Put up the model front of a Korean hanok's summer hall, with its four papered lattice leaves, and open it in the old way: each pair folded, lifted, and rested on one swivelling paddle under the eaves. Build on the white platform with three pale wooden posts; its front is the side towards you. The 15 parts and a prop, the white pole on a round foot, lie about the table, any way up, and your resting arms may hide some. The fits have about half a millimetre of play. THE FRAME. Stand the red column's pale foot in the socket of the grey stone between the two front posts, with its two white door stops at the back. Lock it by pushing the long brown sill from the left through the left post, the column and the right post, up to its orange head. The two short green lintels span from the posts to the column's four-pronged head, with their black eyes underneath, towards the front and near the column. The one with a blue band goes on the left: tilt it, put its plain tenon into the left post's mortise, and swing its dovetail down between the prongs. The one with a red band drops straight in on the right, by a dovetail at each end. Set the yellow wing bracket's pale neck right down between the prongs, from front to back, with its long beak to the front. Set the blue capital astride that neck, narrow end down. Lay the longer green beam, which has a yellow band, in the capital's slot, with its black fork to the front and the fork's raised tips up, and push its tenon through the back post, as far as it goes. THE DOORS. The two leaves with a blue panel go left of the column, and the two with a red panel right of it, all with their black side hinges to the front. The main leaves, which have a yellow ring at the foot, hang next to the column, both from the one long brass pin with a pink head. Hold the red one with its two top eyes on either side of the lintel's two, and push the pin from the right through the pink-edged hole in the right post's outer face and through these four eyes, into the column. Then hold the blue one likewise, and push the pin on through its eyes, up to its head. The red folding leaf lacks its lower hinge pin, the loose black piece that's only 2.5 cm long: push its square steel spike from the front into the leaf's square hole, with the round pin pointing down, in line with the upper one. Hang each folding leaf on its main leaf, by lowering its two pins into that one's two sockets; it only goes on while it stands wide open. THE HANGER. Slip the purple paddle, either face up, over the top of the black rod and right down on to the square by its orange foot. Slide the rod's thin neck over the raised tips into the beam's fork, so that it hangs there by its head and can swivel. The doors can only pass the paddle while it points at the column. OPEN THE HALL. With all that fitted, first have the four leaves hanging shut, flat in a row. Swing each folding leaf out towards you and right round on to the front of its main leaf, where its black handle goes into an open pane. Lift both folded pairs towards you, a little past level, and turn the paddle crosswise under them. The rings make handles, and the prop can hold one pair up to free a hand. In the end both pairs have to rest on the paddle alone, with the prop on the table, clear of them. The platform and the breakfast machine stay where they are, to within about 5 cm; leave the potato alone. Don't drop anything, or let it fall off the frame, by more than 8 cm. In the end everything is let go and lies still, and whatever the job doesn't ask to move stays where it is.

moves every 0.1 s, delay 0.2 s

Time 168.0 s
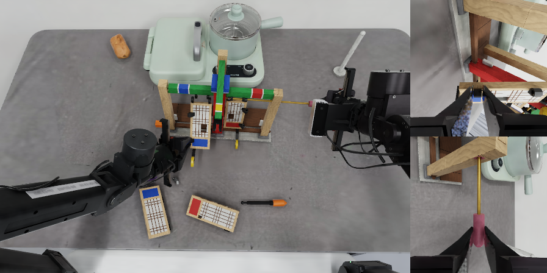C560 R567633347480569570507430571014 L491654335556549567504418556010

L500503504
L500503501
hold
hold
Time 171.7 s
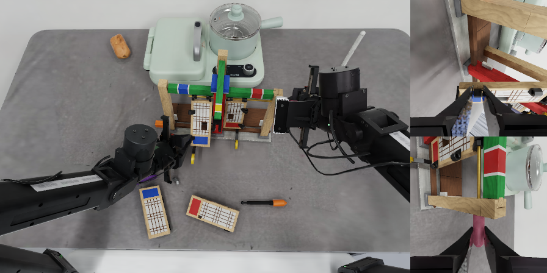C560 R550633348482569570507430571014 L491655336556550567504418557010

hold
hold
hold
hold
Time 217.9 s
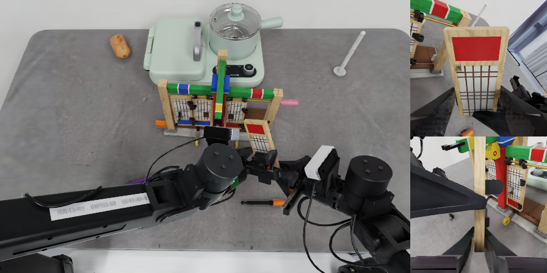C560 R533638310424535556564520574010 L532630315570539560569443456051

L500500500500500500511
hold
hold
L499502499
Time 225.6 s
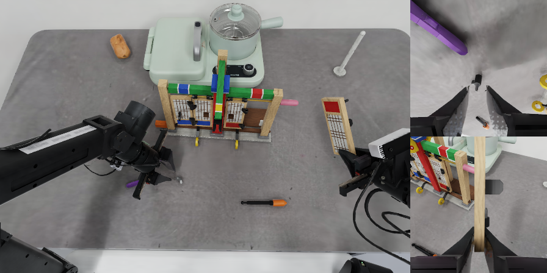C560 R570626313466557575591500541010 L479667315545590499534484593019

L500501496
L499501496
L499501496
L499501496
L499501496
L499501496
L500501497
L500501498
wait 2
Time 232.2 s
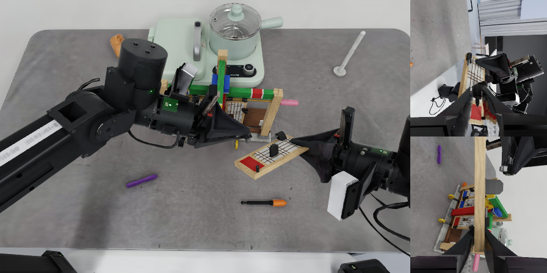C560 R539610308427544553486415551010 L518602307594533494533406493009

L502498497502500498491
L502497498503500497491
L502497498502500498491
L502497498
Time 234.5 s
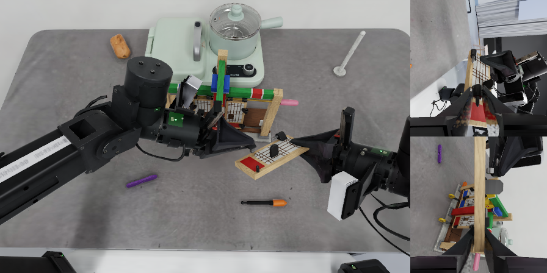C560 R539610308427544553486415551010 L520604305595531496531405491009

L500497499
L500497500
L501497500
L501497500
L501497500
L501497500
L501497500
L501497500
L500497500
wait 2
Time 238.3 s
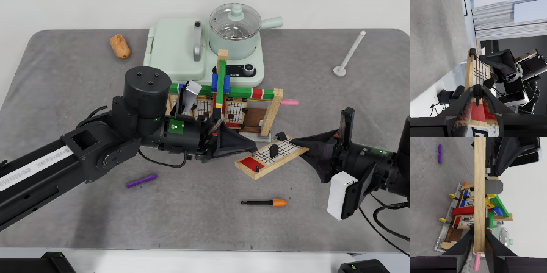C560 R539610308427544553486415551010 L520606304596529498529405490009

hold
hold
hold
hold
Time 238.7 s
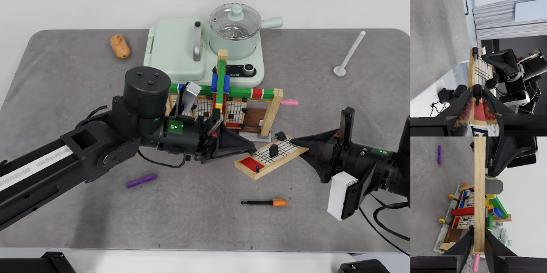C560 R538610308427543553486415551010 L520606304596529497529405490009

L500501500
L500502499
L500503498
L501505497
L501506497
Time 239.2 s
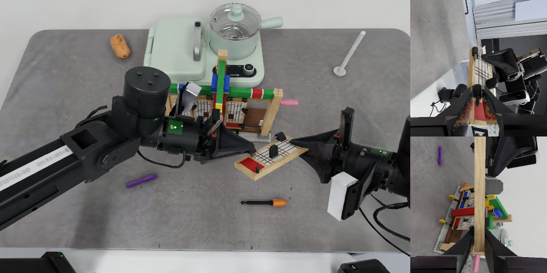C560 R538610308427544552486415552010 L520606303596529497528405490009

L502508496
L501508496
L501507496
L501507496
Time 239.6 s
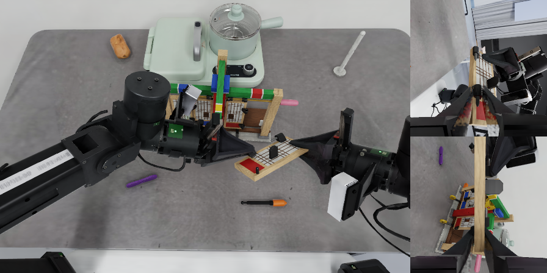C560 R538610308427544552486416552010 L520607303596528498528405488009

L501507496497501502491
L501506495497501502491
L501506495497501502491
L501506496497501502491
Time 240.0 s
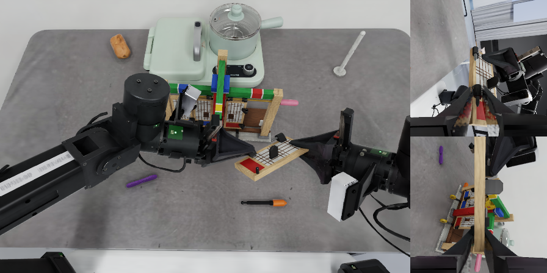C560 R539610308427544552486416552010 L520607303596528498527405488009

L501506496497501502491
L501506495497501501491
L501505495497501501491
L500506496497501502491
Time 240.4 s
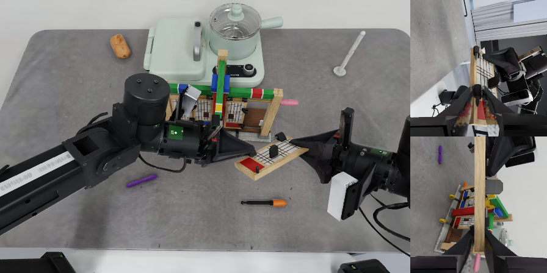C560 R538610308427544553486415552010 L520607303596528498527405488009

L500505496497501502491
L500505496497501502491
L501505496497501501491
L501505496497501501491
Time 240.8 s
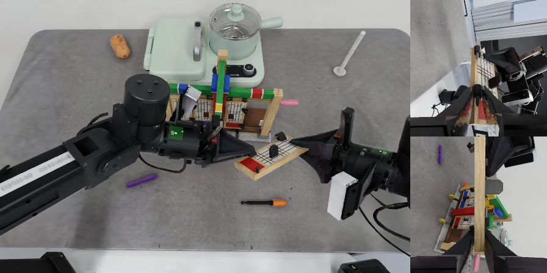C560 R538610308427544553486415551010 L520607303596528498528405488009

L500505496497501501491
L500505496498501502491
L500502497498501502514
L500500499498501502508
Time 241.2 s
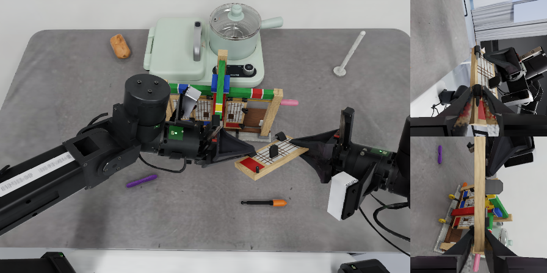C560 R538610308427544553486415551010 L520607303596528498527405488009

L500500499498501501505
R496501495498497501491 L501496501
R497507503503497495491 L491494501
R498513511509498488491 L480491502
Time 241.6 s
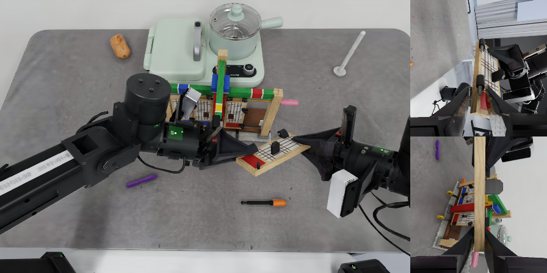C560 R540610310429544555487415551010 L520608302595530496530405491017

R501520523517499478491 L472491503502500499500
R503525530521501471491 L471493502504501500500
R503525532525501466491 L472511511511500504500
R503523532526501463491 L473526520518500507500
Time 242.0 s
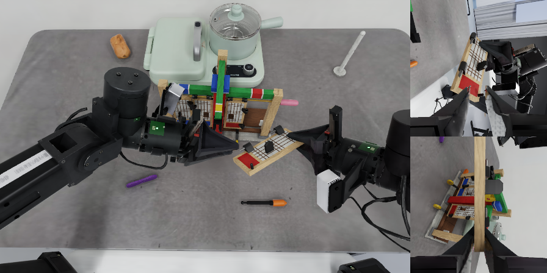C560 R539614315436548560471413539010 L512605304595530498529405491017

R502520530526501461491 L467540526525500510500
R501518528526501460491 L463544528529501512500
R500514522525502459491 L458546524530503513504
R499512518524503459491 L456545522531504515500
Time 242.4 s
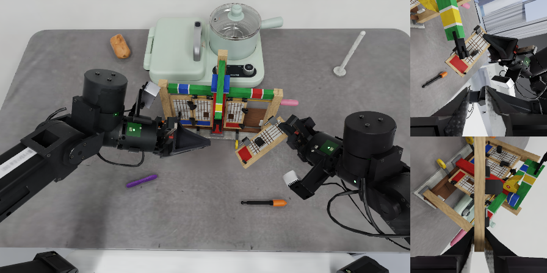C560 R539624327463550578430430512010 L497618312591540507540414468017

R497509511523505459491 L454546516530506516505
R495509505521507458491 L453545513530508517500
R488511500519506461491 L451545506528510518500
R481514499517505465491 L450544502527511519500
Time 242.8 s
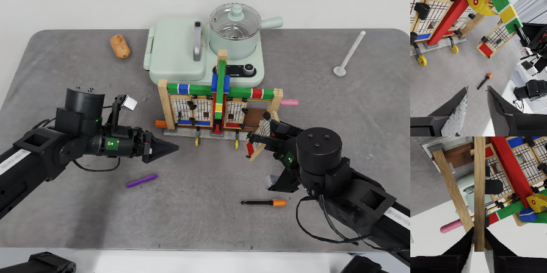C560 R537628332489538592404471501010 L479636319583552519552439440023

R481512509511501479491 L451544494526514519500
R485507519506498492491 L451544489525516520500
R492502520503497498491 L456540483523518518500
R493500516501497499491 L461537479521519517500
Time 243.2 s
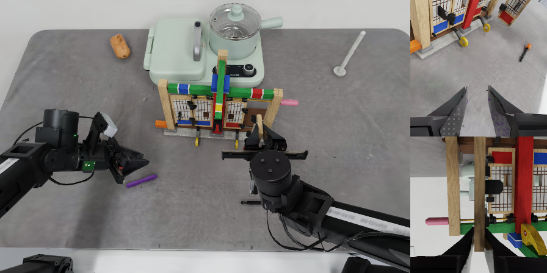C560 R531633334501526596400498502010 L462651318574562524553468421023

R496500509 L472527480517517513500
R498502504 L480520483513514510500
R499503502499499497491 L491510491507508505500
R499503502499499497491 L497504497503504502500
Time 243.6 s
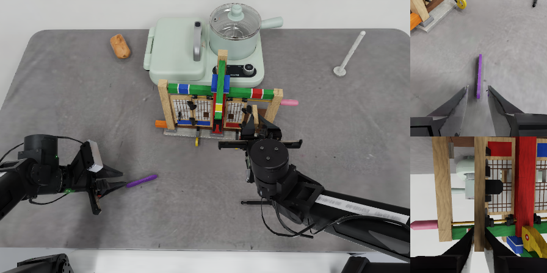C560 R529633340499524597400497500010 L448665310567570525537498407023

R499503502499499497491
R499503502499499497491
R499503501500500497491
R499503500500500497491
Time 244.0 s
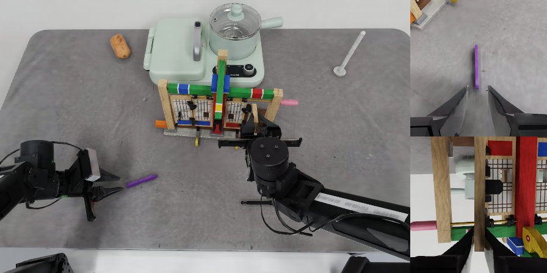C560 R529633340499524597400497499010 L447666309566570525534502406023

R500503499499500497491
R500503499499500497491
R500503499499500497491
R500502499
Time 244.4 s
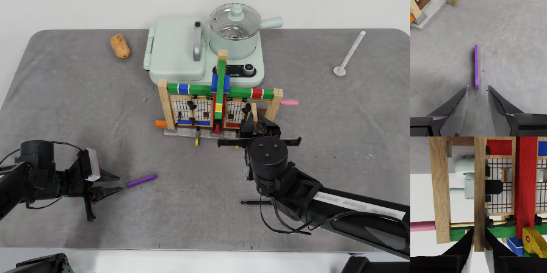C560 R528633341499524597400497499010 L447666309566570525534501406023

R500503499500500497491
R500503499499500497491
R500503499499500497491
R501504498499500497491
R501503498
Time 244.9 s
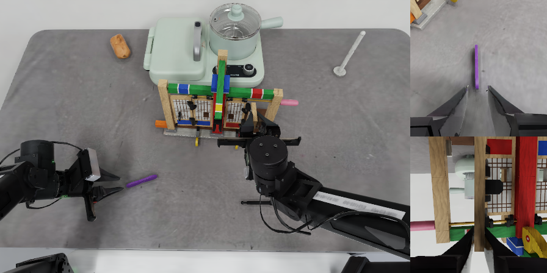C560 R528633341499524597400497499010 L447666309566570525534501406023

R500503499
R500503499
R502503491499500497491
R503503484499500496491
R503504492499500496491
R501506504498500496491
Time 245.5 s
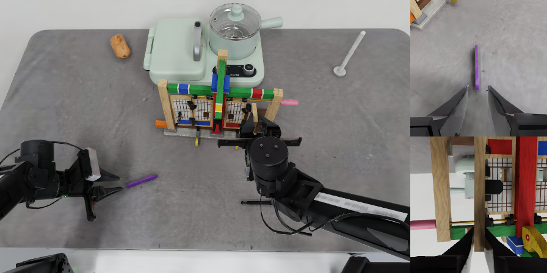C560 R529632339499524597400497500010 L447666309566570525534501406023

R500506506498500497491
R499503503499499497491
R499504501499499497491
R499504502499499497491
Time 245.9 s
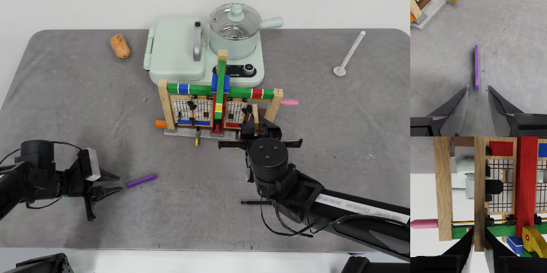C560 R529633340499525597400498500010 L447666309566570525534501406023

R499503502
R499502502
R499502501
R499503500
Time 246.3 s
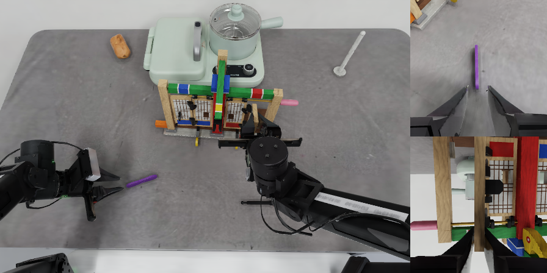C560 R529633341499525597400498500010 L447666309566570525534501406023

R499503500
R499503500
R499503500
R499503499
R499502499
R499502499
R499502499
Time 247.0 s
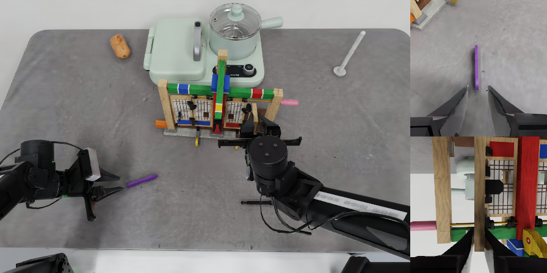C560 R529633341499525597400499499010 L447666309567570525534501406023

R499502499
R499502499
R499502499
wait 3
R501501502
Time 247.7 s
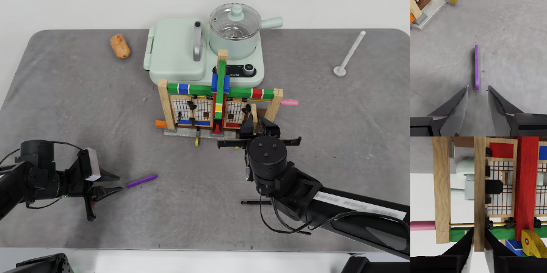C560 R528633341499525597400500499010 L447666309567570525534501406023

R501500504501501500491
R500500507
R500499509
R500498506
R499498503
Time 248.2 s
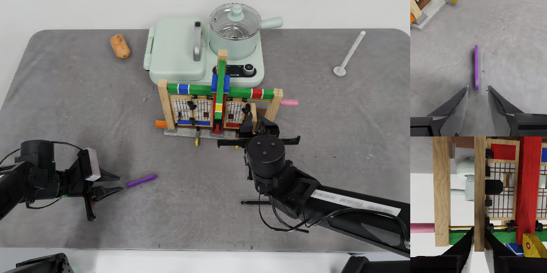C560 R529634343500525597400501500010 L447666309567570525534501406023

R499498501
R499498501
hold
R499498501
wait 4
R499499501
R499500502
hold
hold
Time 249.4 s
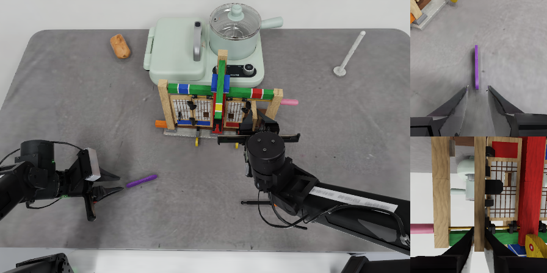C560 R529634343501525597400501500010 L447666309567570525534501406023

R498499500
R498499500
R498499500
R498499500
R498499500
R498499500
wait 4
R499498500501499500491
R498497500
R498497500
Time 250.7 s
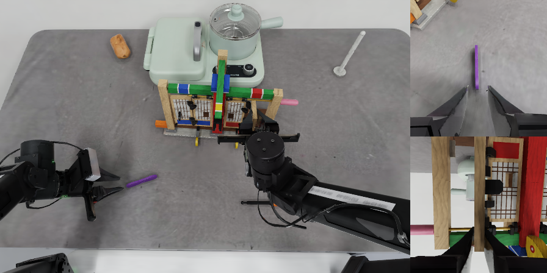C560 R529634344501525597400501501010 L447666309567570525534501406023

R499498500
R499498500
R499498500
R499498500
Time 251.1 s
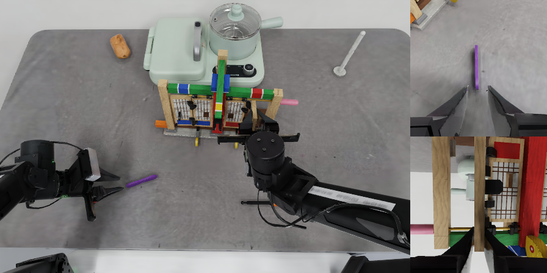C560 R529634344501525597400502501010 L447666309567570525534501406023

R499498500
R499498500
R499498500
R499498500
R500498500
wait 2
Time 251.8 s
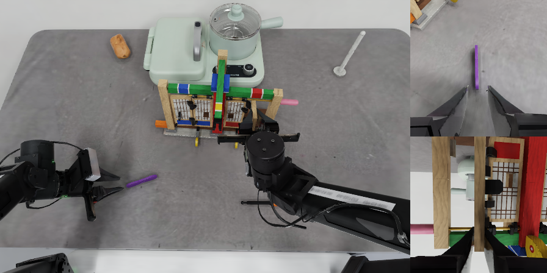C560 R529634344501525597400502500010 L447666309567570525534501406023

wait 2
R499498500
R499498500500499501491
R499498500
R499498500
R499498500
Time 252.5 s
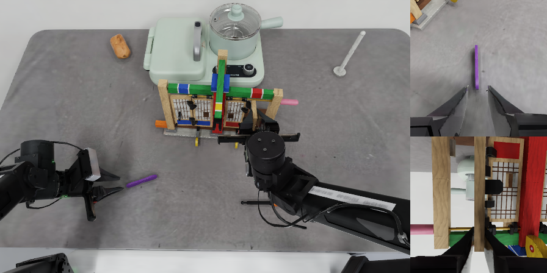C560 R529634344500525597400501500010 L447666309567570525534501406023

R499498500
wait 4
R499500500
hold
R499501500
R499502500
R499503500
R499504500
R499506500
R499507500
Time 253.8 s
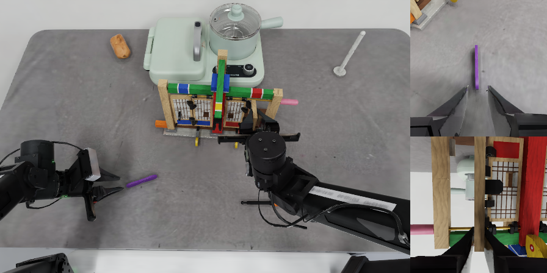C560 R529634344500524597400501500010 L447666309567570525534501406023

R499506499
R499506499
R499506499
R500506499
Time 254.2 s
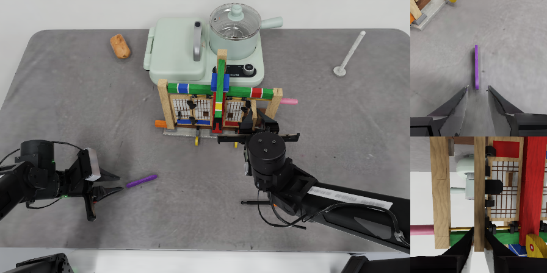C560 R529634344500523597400500500010 L447666309567570525534501406023

R500506499
R499506499
R499507499
R499506499
R500506499
R500506499
R500506499
R499506499
R500506499
R500504499
R500502499
R500501499
R500500499
R499500499
hold
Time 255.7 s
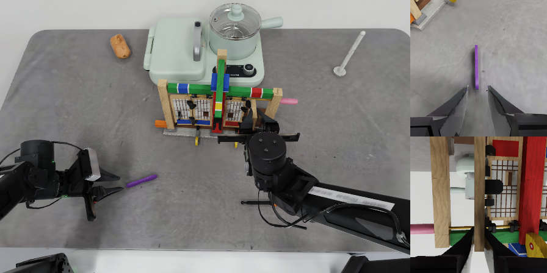C560 R529634344500523597400500500010 L447666309567570525534501406023

R499501499
hold
hold
hold
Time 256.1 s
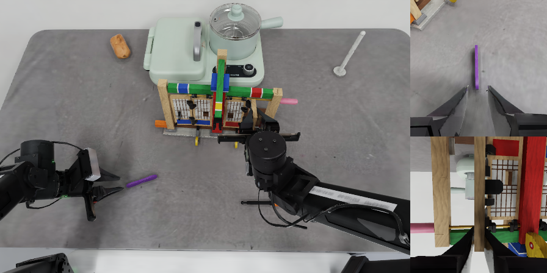C560 R529633344500524597400500500010 L447666309567570525534501406023

hold
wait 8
R498501499
R498502499
R498502499
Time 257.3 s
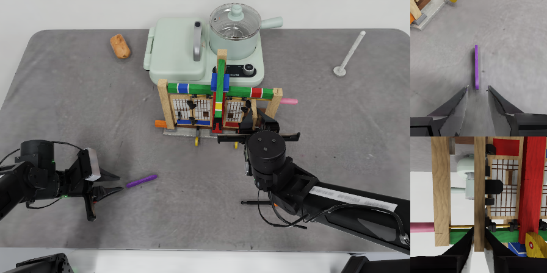C560 R529633344500524597400500500010 L447666309567570525534501406023

R498502499
R498502500
R498502500
R498503500
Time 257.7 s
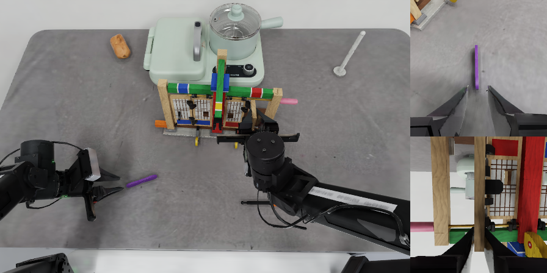C560 R528633343501524597400500500010 L447666309567570525534501406023

R499505500
R499506500
R499508500
R499509500
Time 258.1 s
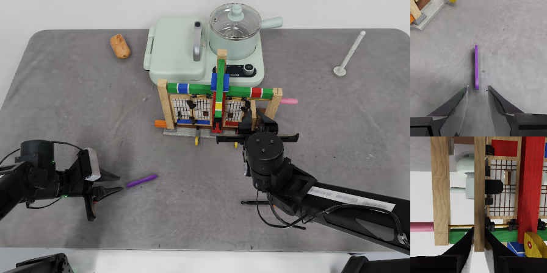C560 R528633343501524597400500501010 L447666309567570525534501406023

R499510500
R500510499
R500509499
R500508499
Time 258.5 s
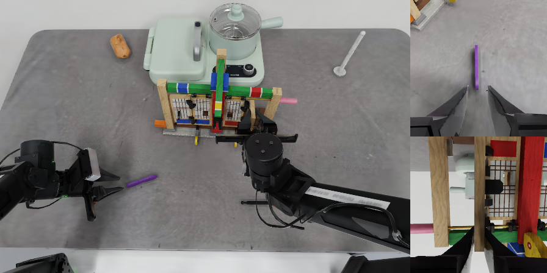C560 R528634344501523597400499501010 L447666309567570525534501406023

R500508499
R500508499
R500508499
R500508499
R501507499
R501506499
R501506499
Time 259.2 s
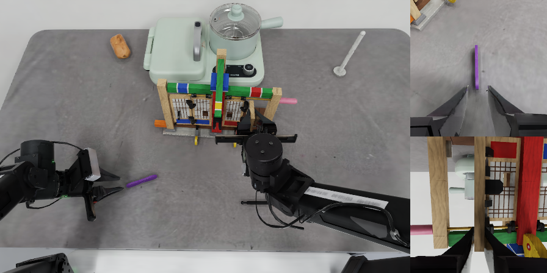C560 R528634344500523597400499500010 L447666309567570525534501406023

R501506499
R501506499
R501505499
R501505498
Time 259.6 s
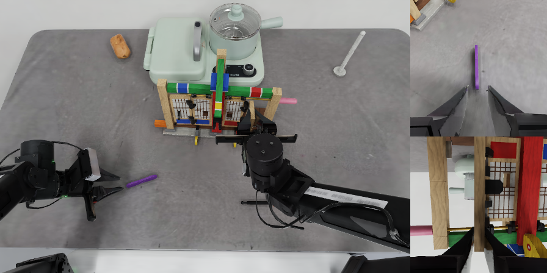C560 R528635344500523597400499500010 L447666309567570525534501406023

R501506498
R501506499
R501505499
R501505499
R501505499
R501505499
R501505498
R502505498
R502504498
R502504498
R502504498
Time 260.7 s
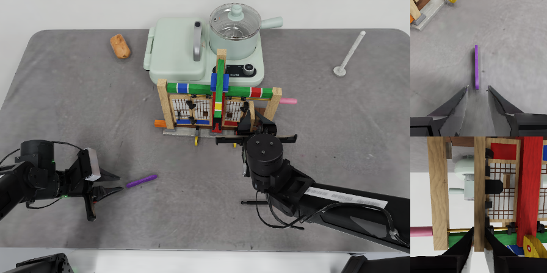C560 R528635344500523597400499500010 L447666309567570525534501406023

R502504498
R502504498
R502504498
R502504498
R502503499
